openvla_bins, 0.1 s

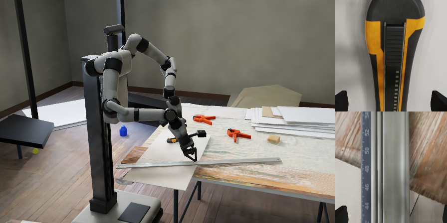R 129 223 1653, 46 81 36, 12 35 -93, 69. L 61 124 1912, 8 92 38, -46 -31 83, 60. Camera 836, 0 -94 -34

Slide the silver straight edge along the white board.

129 129 128 126 128 126 195 133 116 127 138 130 108 192
